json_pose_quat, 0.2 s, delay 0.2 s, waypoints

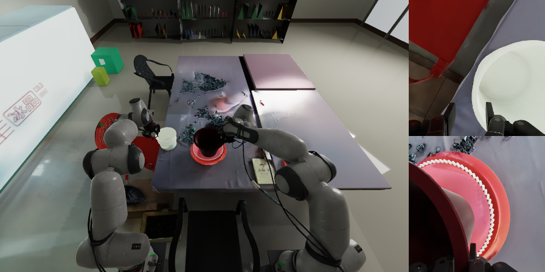R 672 -38 173, 4 32 -95, -20 -93 -32, 17. L 734 468 135, 4 -12 -99, 57 -81 12, 40. Camera -73 58 1096, 65 3 -76, 4 -100 0
{"right": {"position": [0.672, -0.038, 0.173], "rotation": [0.162, -0.981, 0.104, -0.003], "gripper": 0.017}, "left": {"position": [0.734, 0.468, 0.135], "rotation": [0.062, 0.952, 0.299, 0.002], "gripper": 0.040}}

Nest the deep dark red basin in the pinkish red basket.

{"right": {"position": [0.681, -0.036, 0.136], "rotation": [0.165, -0.981, 0.098, -0.016], "gripper": 0.000}, "left": {"position": [0.742, 0.463, 0.107], "rotation": [0.063, 0.951, 0.302, 0.010]}}
